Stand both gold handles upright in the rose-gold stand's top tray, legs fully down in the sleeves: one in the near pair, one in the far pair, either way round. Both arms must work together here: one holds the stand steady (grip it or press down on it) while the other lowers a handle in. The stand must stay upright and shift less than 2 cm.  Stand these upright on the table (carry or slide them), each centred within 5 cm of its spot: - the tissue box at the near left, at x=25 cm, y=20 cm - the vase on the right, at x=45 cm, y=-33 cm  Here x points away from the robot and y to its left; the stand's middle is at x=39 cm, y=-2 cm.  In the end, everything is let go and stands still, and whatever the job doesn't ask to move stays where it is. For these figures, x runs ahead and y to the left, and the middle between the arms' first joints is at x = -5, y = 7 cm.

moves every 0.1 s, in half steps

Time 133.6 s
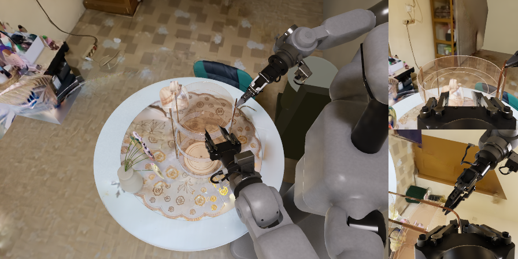C560 R529671366428520434503405469004e666651449 L511681357470539587595502532040e564641204

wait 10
R500500500500500500521
R500500500500500500521
R500500500500500500517
hold
hold
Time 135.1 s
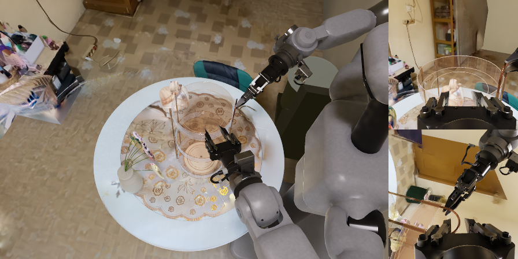C560 R529671365428520434503405469024e667651448 L511681357470539587595502532040e564641204

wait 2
R505498504
R508496507
R520484516
R530476525
R527476544497506495500
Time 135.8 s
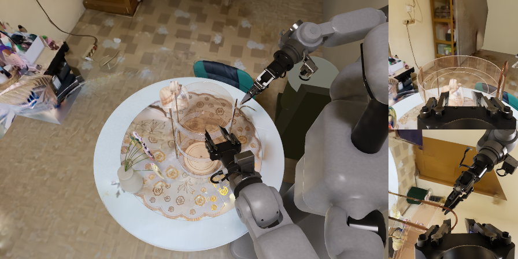C560 R534668369428521433501405469024e674647441 L511681357470539587595502532040e564641204

R526478559494510490500
R518518577492518477500
R510556591488524466500
R512584587486524459500
R515592583486524459500
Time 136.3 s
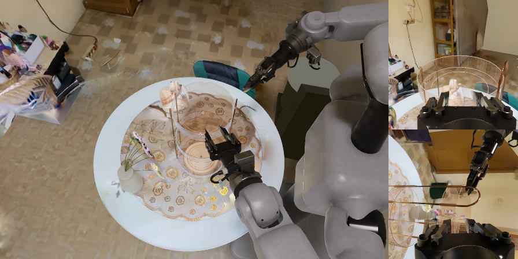C560 R539680388425535444471406481024e682637427 L511681357470539587595502532040e564641204

R516594578485524460500e493472488
R518596577485524460500e486480503
R517596575485522460500
R516598574485522460500
R518600573486522462500
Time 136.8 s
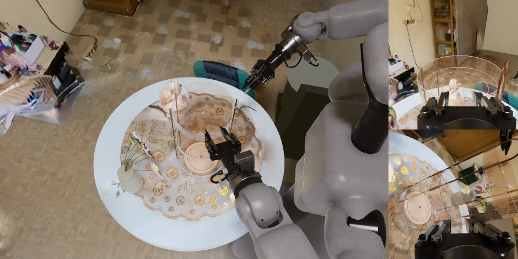C560 R543702405430552452440420500024e677629427 L511681357470539587595502532040e564641204

R519600572486520462500e459498541
R519600572485518460500e456510552
R517596571486518462500
R519600572486516462500
R520600569484516463500
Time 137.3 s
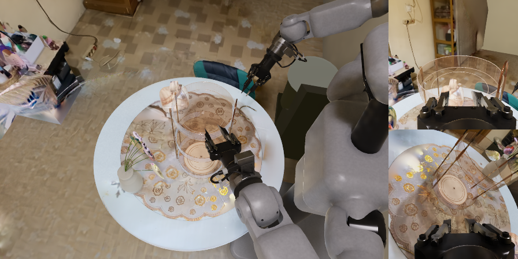C560 R549731423446570453416450522024e663631441 L511681357470539587595502532040e564641204

R519600572484516463500
R519600572484514463500e449556561
R518600573485514465500e451570560
R516598574483516466500
R516592569484514468500
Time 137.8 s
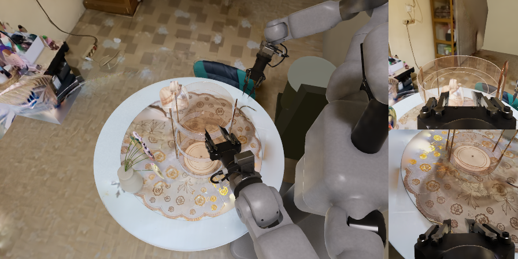C560 R555757439466577446409486538024e650645455 L511681357470539587595502532040e564641204

R513584564489512472500
R506558547492508482500
R502534533494506490500
R497514520498504497500
R496504509
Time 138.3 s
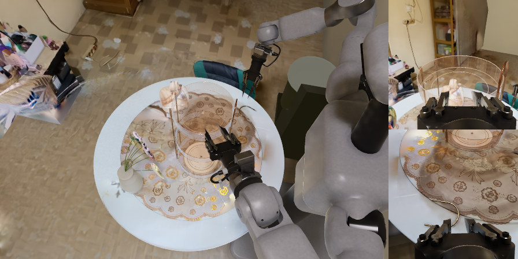C560 R557768447473578443410500543024e644657461 L511681357470539587595502532040e564641204

R495498503
R495498503
R495498503
hold
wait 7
R498506497497500502500
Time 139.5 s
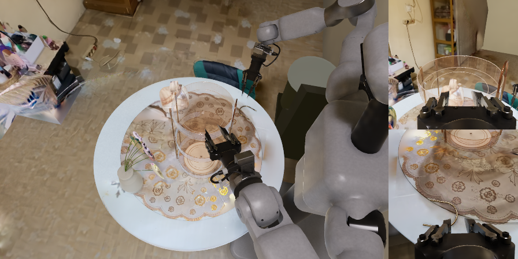C560 R557768447473578443410500543024e644657461 L511681357470539587595502532040e564641204

R495512491494500501500
R495530482487498505500
R491542475480498509500
R492550473479498507500
R490548474482498505500
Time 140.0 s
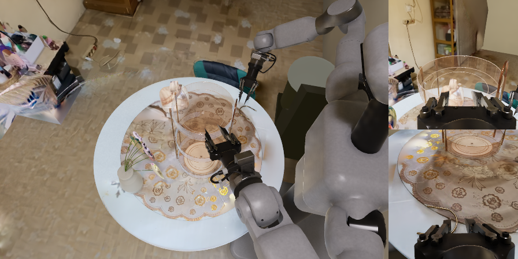C560 R553775442469567433409500542024e640668463 L511681357470539587595502532040e564641204

R493538483490500503500
R498530492
R502518499
R503512498
R504506500
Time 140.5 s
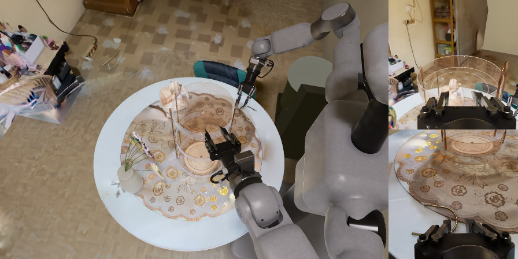C560 R552781440468564430409500542024e638674464 L511681357470539587595502532040e564641204

R504504500
R504504500
R504504500
R504504500
R504504500
R504504500
R504504500
R504504500
R503504498
R503504498
R502502499
R502502499
R503502498502500499476
R502502499502500499476
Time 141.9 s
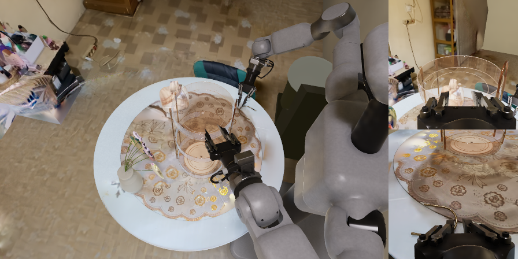C560 R552781440467564431409499542015e638674464 L511681357470539587595502532040e564641204

R506502499499500498486
hold
hold
hold
R499484503
R500468504
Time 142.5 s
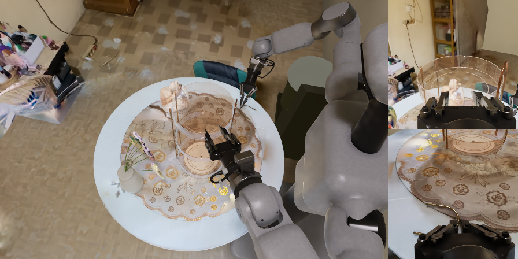C560 R553780440469564430409501542005e638673464 L511681357470539587595502532040e564641204

R497456511
R492452511
R491466508
R489482501
R490490499
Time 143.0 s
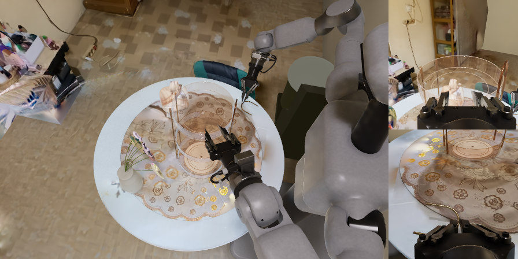C560 R554775442469565430409501542005e640669463 L511681357470539587595502532040e564641204

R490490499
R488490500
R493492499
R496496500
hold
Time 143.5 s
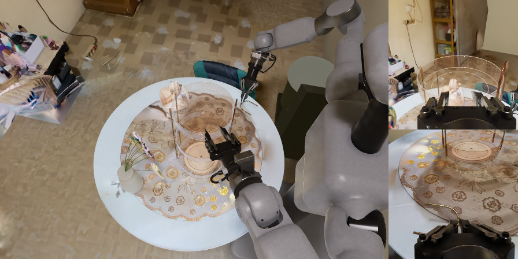C560 R553773441468564430409500542005e640669463 L511681357470539587595502532040e564641204

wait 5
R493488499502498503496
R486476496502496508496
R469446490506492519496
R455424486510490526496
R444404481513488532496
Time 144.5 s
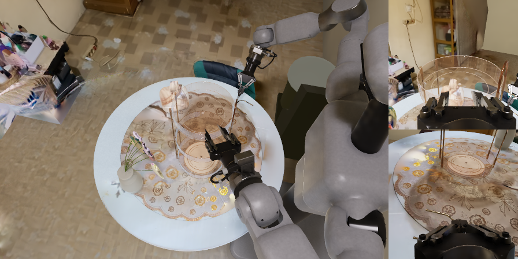C560 R545761440462563432408484537000e642664462 L511681357470539587595502532040e564641204

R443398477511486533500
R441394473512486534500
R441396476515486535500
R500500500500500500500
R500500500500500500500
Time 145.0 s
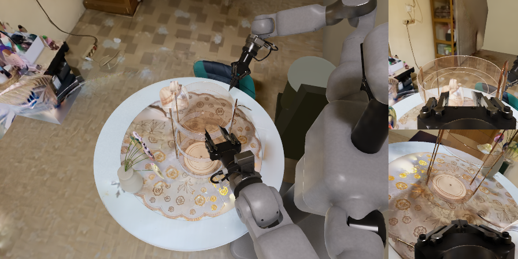C560 R535744436455560434411464528000e645658461 L511681357470539587595502532040e564641204

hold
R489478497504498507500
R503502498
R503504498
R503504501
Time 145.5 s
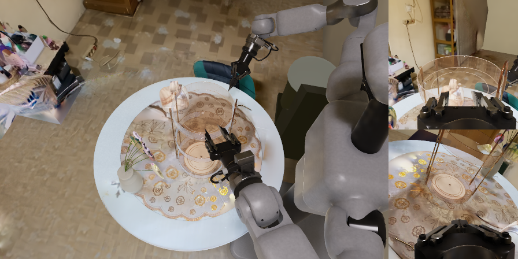C560 R534742436454560434412461527000e646658461 L511681357470539587595502532040e564641204

R503504501
R510516506501502493524
R518528513501504486524
R536558528507510471519
R549582539511516457505
R556590539511518455500
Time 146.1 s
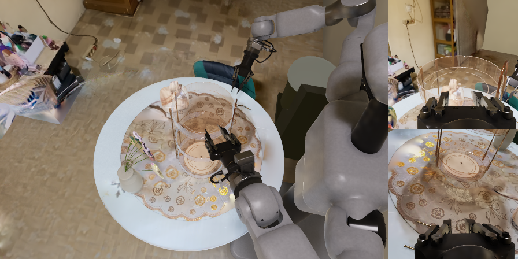C560 R543756442465573442407482534024e645659461 L511681357470539587595502532040e564641204

R553588537510518456500
R540564526507512468500
R521538513504506482500
R509516509502504492500
R500506504
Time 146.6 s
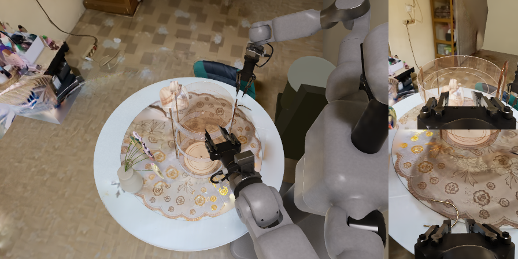C560 R550768447477582447408500540024e643663462 L511681357470539587595502532040e564641204

hold
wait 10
R498506497497500502500
R496512493492500502500
R493528483485502506500
R490542478478504510500
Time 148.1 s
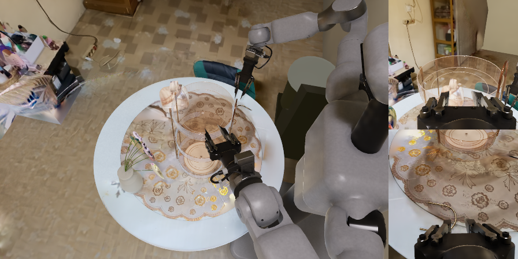C560 R548771445473577442409499541024e641666463 L511681357470539587595502532040e564641204

R494550476479506507500
R492550477482506505500
R493538483490502503500
R498530488
R498514497
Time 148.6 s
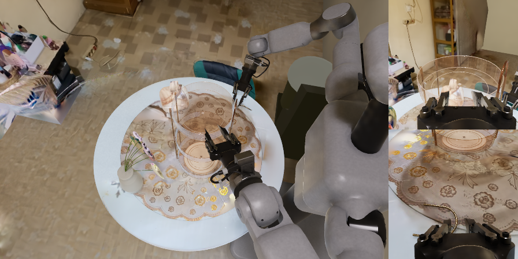C560 R546780441468570436410500544024e638675464 L511681357470539587595502532040e564641204

R501510497
R502506499
R503504496
R503504498
R503504498
R503504496
R503504496
R503504498
R503504498
R503504498
R503504498
R503502498
R503502498
R503502498
R503502498500500500476
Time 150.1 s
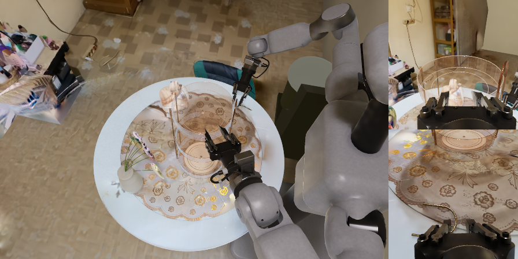C560 R546781441468569436410499544019e638675464 L511681357470539587595502532040e564641204

R503502498500500500476
R505502497499500498486
hold
hold
hold
R501484502
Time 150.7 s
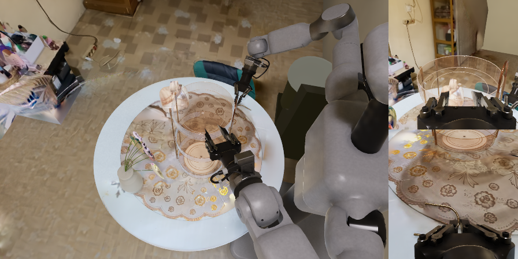C560 R547781440469569435410500544005e638675464 L511681357470539587595502532040e564641204

R500468504
R495456512
R492452514
R490468510
R489484504
